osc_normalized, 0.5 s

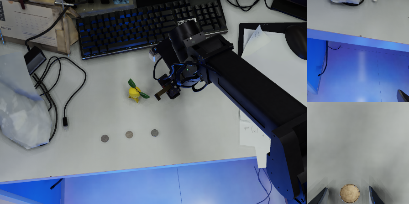R 506 -126 14, 28 16 -94, 48 -87 0, 41. L 216 232 32, 80 -16 -58, -5 -98 21, 88. Camera 148 -1 736, 40 -7 -91, -16 -99 1

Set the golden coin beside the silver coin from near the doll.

[0.001, 0.003, 0.003, 0.018, -0.001, 0.003, 1.00, 0.000, 0.000, 0.000, 0.000, 0.000, 0.000, -1.00]
